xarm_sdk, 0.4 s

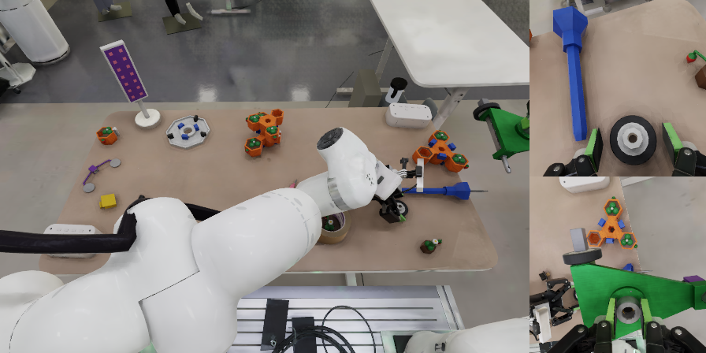R 416 -567 284, 19 3 -98, -20 -98 -7, 30. L 359 -369 14, -13 -69 -71, -98 18 0, 72. Camera -10 -1 721, 56 2 -83, 0 -100 -2
right.set_servo_cartesian([416.0, -567.3, 283.7, -175.8, -10.3, -12.6])
right.set_gripper_position(296)
left.set_servo_cartesian([359.1, -368.5, 13.5, 179.6, -44.6, -100.3])
left.set_gripper_position(701)

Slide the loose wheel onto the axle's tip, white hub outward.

right.set_servo_cartesian([416.2, -567.5, 283.7, -175.7, -10.3, -12.6])
right.set_gripper_position(0)
left.set_servo_cartesian([359.3, -369.1, 14.1, 180.3, -44.6, -100.4])
left.set_gripper_position(278)
